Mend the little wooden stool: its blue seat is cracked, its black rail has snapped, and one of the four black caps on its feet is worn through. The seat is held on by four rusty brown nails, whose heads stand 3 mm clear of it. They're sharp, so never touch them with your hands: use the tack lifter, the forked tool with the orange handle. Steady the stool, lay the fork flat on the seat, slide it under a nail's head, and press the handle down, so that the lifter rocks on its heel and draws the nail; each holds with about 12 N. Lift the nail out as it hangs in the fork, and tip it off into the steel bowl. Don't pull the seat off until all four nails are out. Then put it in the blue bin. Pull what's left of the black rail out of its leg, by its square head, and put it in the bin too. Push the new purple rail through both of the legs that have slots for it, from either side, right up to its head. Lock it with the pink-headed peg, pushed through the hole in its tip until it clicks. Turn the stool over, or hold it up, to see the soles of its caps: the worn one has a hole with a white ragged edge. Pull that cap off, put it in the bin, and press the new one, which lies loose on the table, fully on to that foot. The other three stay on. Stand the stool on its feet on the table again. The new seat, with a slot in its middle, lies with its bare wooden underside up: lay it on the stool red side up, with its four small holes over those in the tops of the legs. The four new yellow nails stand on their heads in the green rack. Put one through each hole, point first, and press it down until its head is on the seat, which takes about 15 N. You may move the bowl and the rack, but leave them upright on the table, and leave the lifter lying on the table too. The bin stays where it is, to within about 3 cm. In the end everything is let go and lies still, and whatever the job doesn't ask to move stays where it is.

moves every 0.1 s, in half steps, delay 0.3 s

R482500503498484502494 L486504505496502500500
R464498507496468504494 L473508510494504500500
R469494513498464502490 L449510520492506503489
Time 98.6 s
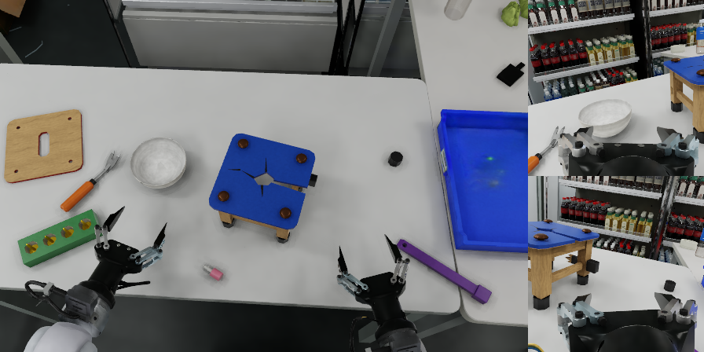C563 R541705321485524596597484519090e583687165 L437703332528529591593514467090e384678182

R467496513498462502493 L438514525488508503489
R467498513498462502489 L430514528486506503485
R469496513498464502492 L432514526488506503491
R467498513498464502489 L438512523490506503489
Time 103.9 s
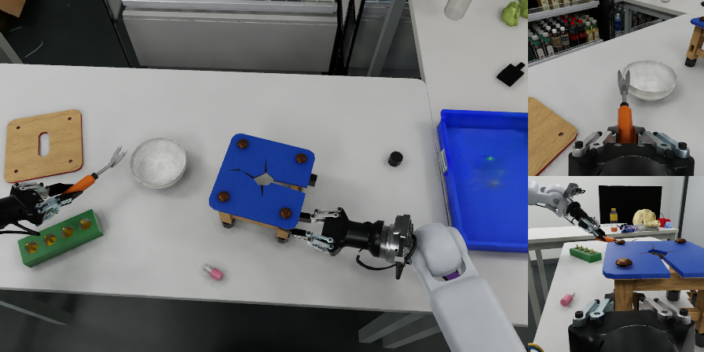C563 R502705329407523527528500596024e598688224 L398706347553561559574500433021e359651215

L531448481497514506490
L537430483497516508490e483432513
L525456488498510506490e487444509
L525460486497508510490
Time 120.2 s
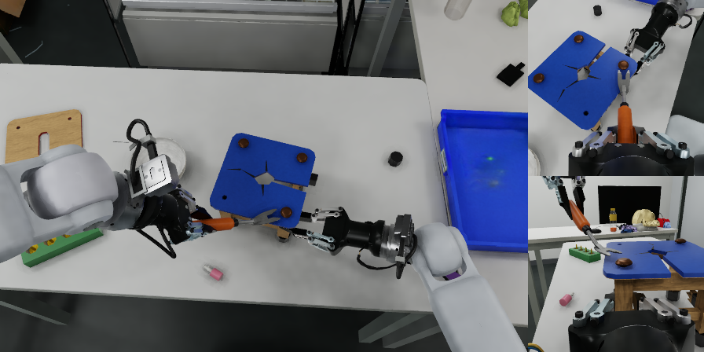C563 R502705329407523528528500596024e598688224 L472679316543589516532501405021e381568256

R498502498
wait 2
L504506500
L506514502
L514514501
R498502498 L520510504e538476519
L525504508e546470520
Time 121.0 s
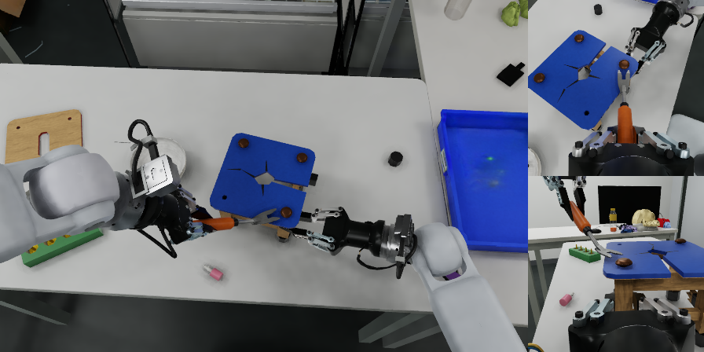C563 R502705329407523528528500596024e598688224 L472680316543589516532502405021e382567256

L521502510
R498502498 L525502510
R498502496 L529502510
R498502496 L514510503505500486490
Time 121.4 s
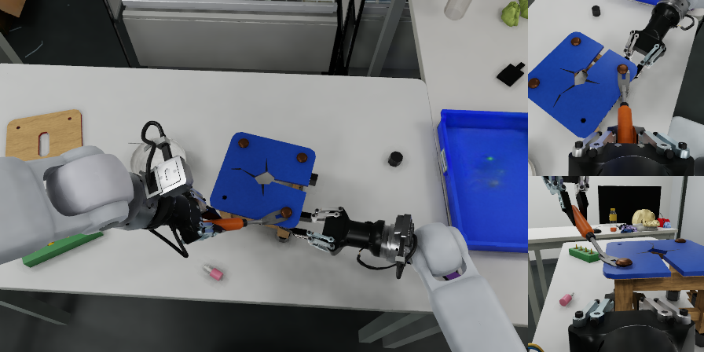C563 R502705329407523528528500596024e598688224 L476682317543589516532501405021e389564260

R498502496 L500518498510500473490
R498502496 L491524493509500467490
R498502496 L492524495510500469490
R498502496 L491528493508498469490
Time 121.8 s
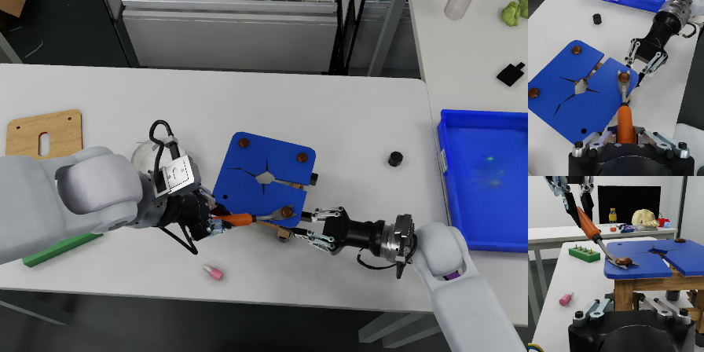C563 R502705329407523528528500596024e598688224 L480683319548586518532502405021e388567262

R498502496 L489534493508498469490
R496502496 L487538493506498471490
R496502496 L487540491506498471490
R496502496 L489526493501498486490
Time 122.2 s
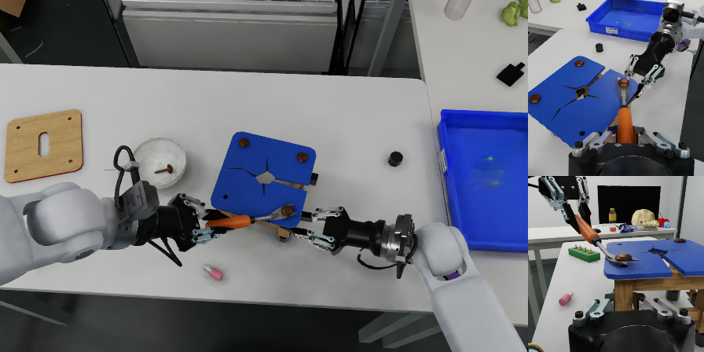C563 R502705329407523528529500596024e598688224 L479686319568569525531503405021e375579258

R496502496 L489512493
R496502496 L494484497e486502479
R496502496 L496466496e481500465
R496502496 L494456502
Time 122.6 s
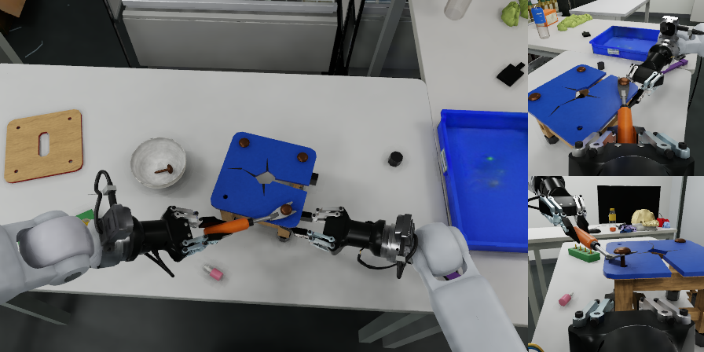C563 R502705329407523528529500596024e598688224 L478689318578556528533502405021e369589257

R496502496 L489458507
R496502496 L461476517500496502490
R496502496 L440486529498494504490
R496502496 L431492536498494504490
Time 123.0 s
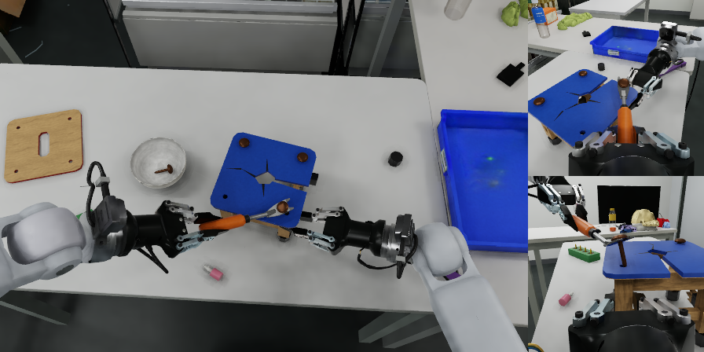C563 R502705329407523528529500596024e598688224 L477683318577558527532501405021e366589251

R496502496 L431492538500494504490
R496502496 L431494536498494504490e479522468
R496502496 L431492536498494504490e481524469
R496502496 L433492540500494504490
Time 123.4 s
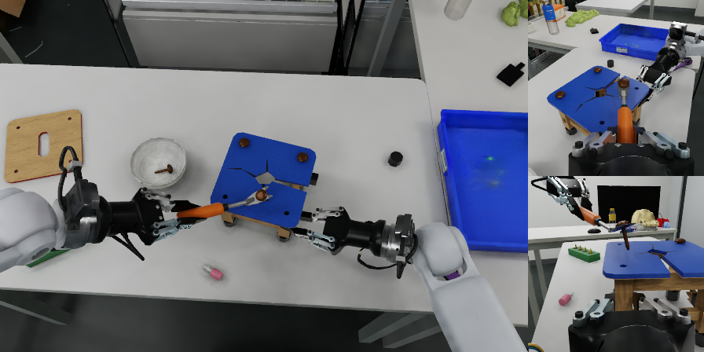C563 R502705329407523528529500596024e598688224 L466680323575560528535501406021e363589245

R496502496 L433498538498494504490
R496502496 L433504534498494504490
R496502496 L431508534498492506490e491516491
R496502496 L433514534498492506490e494518495
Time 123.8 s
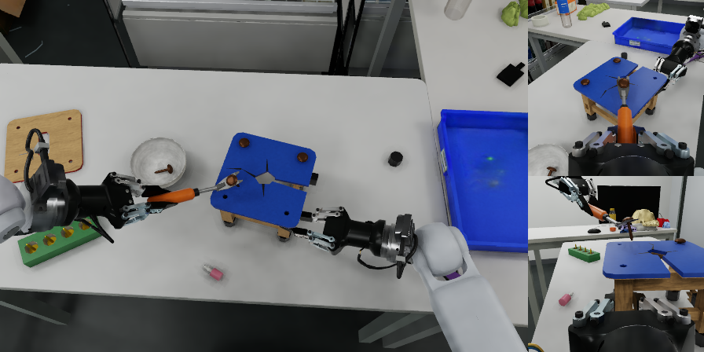C563 R502705329407523528529500596024e598688224 L453679330572563530538501407021e360592240

R496502496 L438512533498494504490
R496502496 L438518533498496504490
R496502496 L436524533498494504490
R496502496 L436528531498494504490e499514512
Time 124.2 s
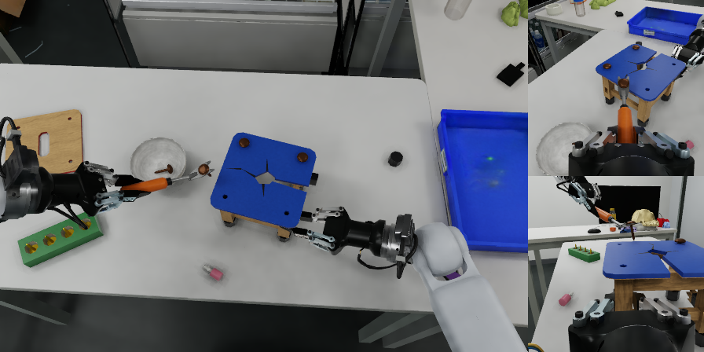C563 R502705329407523528529500596024e598688224 L439681336568566532542501409021e360594239

R496502496 L436530531498494504490
R496502496 L436530533498494504490
R496502496 L442530529498496504490
R496502496 L463518519
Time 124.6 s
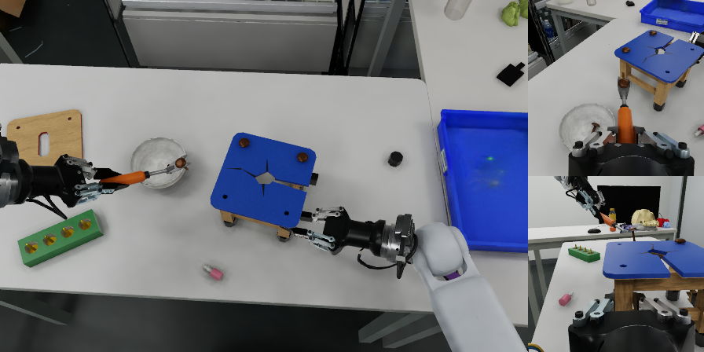C563 R502705329407523528529500596024e598688224 L427686342565568533545501411021e360595242

R496502496 L469514515498496504490
R496502496 L471512514
R496502496 L471514514e501512508
R496502496 L477514512498498502490e498514506
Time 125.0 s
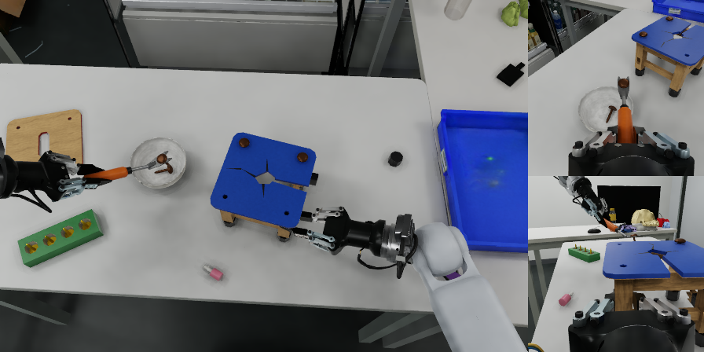C563 R502705329407523528529500596024e598688224 L418691346563570534547501412021e361596245

R496502496 L481508512
R496502496 L485506507
R496502496 L487506507
R496502496 L489506507500498500490
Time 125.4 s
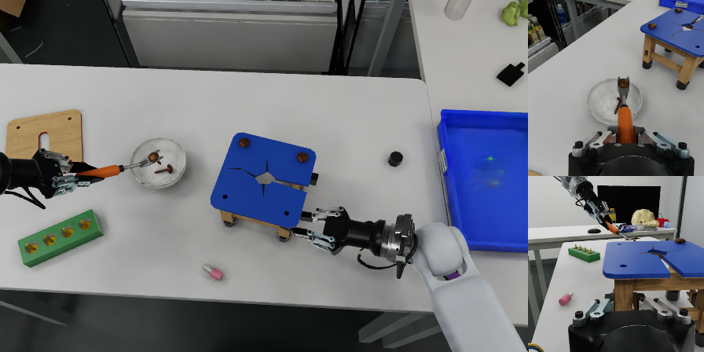C563 R502705329407523528529500596024e598688224 L413694349561571535548501412021e361597247

R496502496 L489506507
R496502496 L489504507
R496502496 L494502504
R496502496
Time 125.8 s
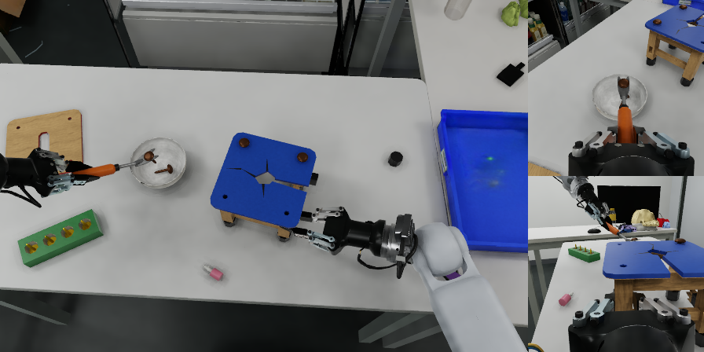C563 R502705329407523528529500596024e598688224 L410695350561571535549501413021e362598248

R496502496
R496502496
R496502496
R496502496
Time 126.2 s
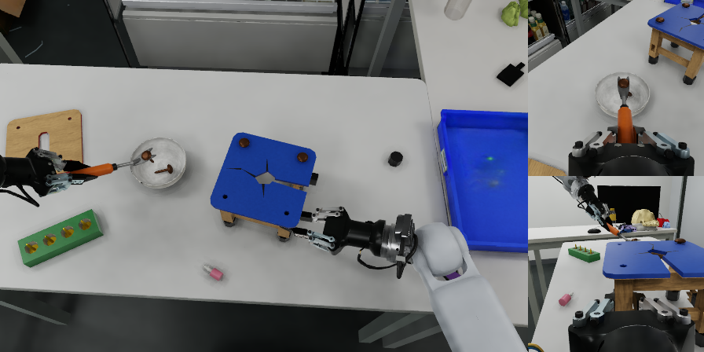C563 R502705329407523528529500596024e598688224 L409696351560571535549501413021e363597250

R496502496
R496502496
R496502496 L502490504493502515490
R496502496 L507482509486504529490
R496502496 L517470515485506535490
R496502496 L515478511483506536490
R496502496 L515482511483508534490
R496502496 L513482515483506534490
R496502496 L516484519485506535490e567460555
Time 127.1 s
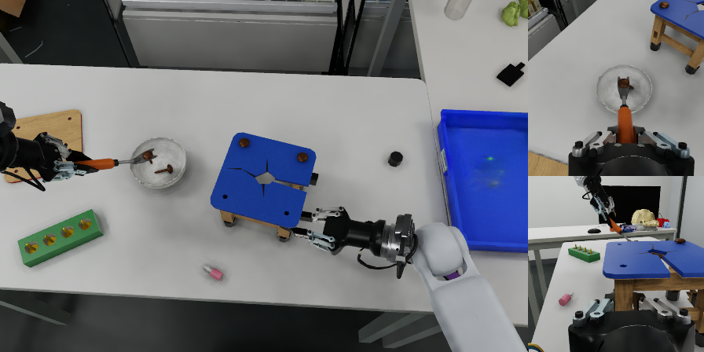C563 R502705329407523528529500596024e598688224 L410692353546585526547502412021e369589256

R496502496 L520484518485506535490e575466558
R496502496 L524486518485506533490
R496502496 L522488520485506533490
R496502496 L511494515492502521490
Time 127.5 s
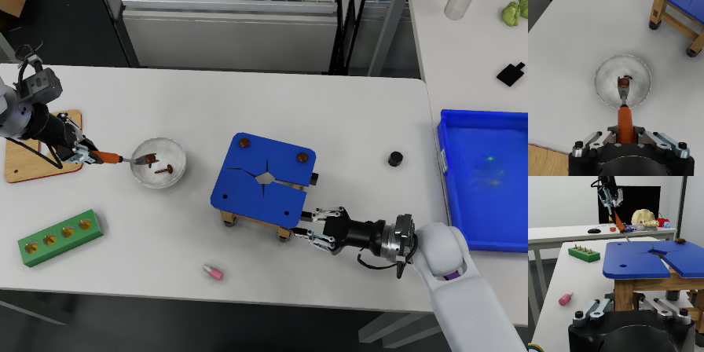C563 R502705329407523528529500596024e598688224 L413688355526595515543502410021e381579266

R496502496 L499498508499500508490e525494514
R496502496 L486494495502496496490
R496502496 L483486491505494490490
R496502496 L487474483509492481490
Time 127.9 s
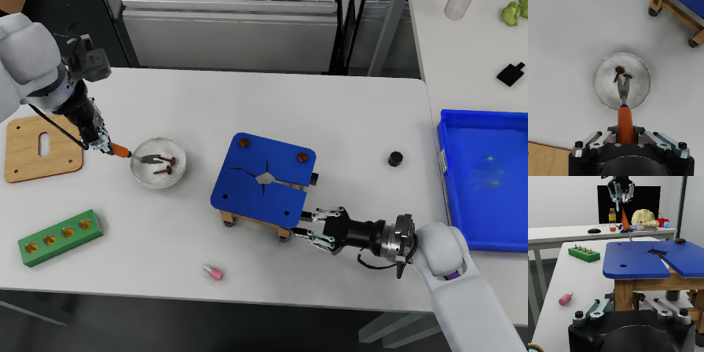C563 R502705329407523528529500596024e598688224 L419686359507600504539501408021e396574276

R496502496 L498466474510492475490e445486440
R496502496 L528468478508496479490e466484455
R496502496 L553476482507502485490
R496502496 L557482485503506488490
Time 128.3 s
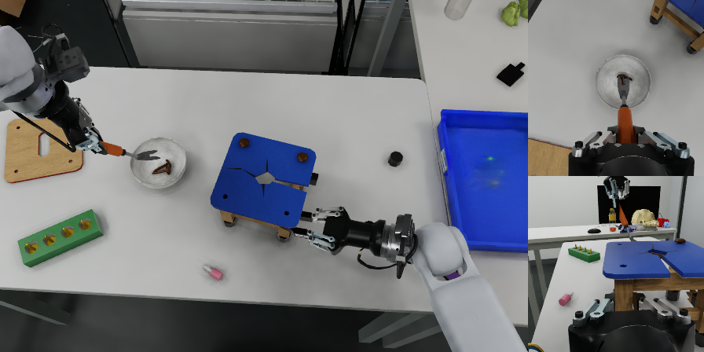C563 R502705329407523528529500596024e598688224 L417682357517598509543501410021e391573271

R496502496 L557482487503506488490
R496502496 L563482489505506488490
R496502496 L567482486505508488490
R496502496 L569484486503508488490
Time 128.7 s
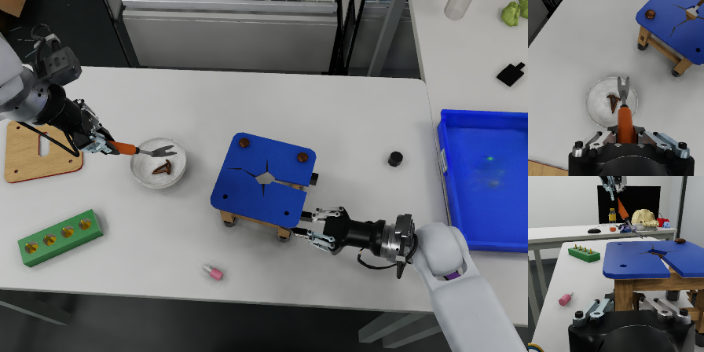C563 R502705329407523528529500596024e598688224 L426677354528595513542501409021e386571265

R496502496 L571486488505506488490e504494500
R496502496 L567488488505506490490
R496502496 L565496485503508490490
R496502496 L571498486503508488490
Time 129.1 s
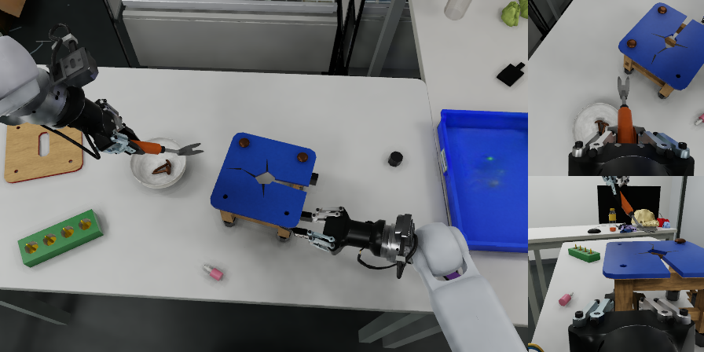C563 R502705329407523528529500596024e598688224 L438674352536592515538500408021e385571264

R496502496 L567502486503508490490
R496502496 L567506486503508490490
R496502496 L571510486503506488490
R496502496 L569512484503506488490
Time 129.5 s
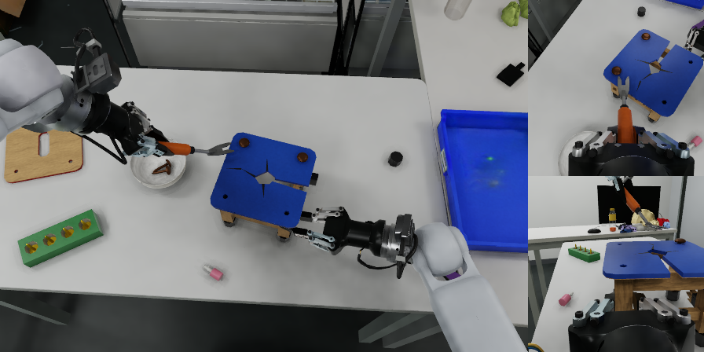C563 R502705329407523528529500596024e598688224 L453672350545588516533500406021e386571265

R496502496 L565510485503504492490e497520514
R496502496 L559510487e501516514
R496502496 L553508488502500498490
R496502496 L541508491
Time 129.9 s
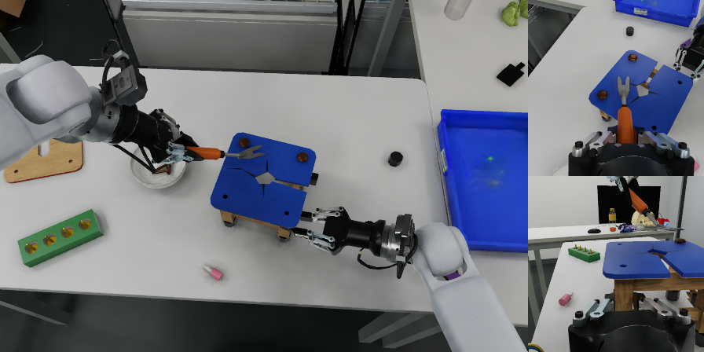C563 R502705329407523528529500596024e598688224 L465673349552584517530500405021e387573267

R496502496 L527506490
R496502496 L518512495500498500490
R496502496 L512516499
R496502496 L512518495
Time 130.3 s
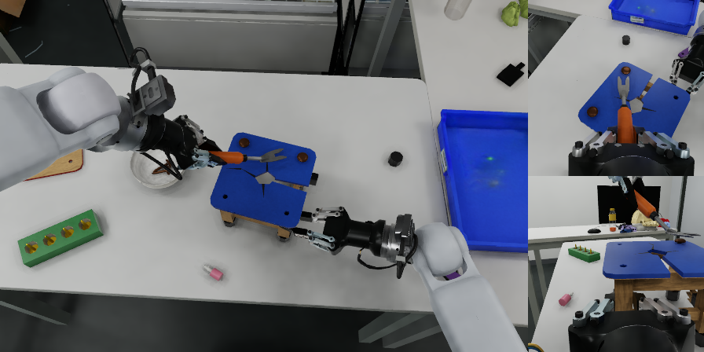C563 R502705329407523528529500596024e598688224 L476675347554582518530502405021e388575270

R496502496 L510514497
R496502496 L510512497
R496502496 L510514497500498502490
R496502496 L510514497
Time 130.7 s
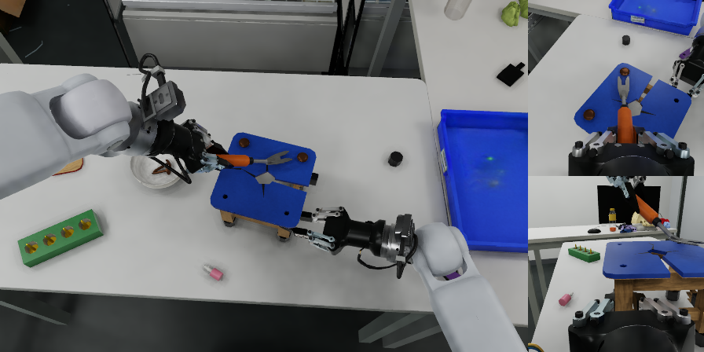C563 R502705329407523528529500596024e598688224 L479677347554582519531502405021e389576272

R496502496 L506510496
R496502496 L502504498
R496502496
R496502496
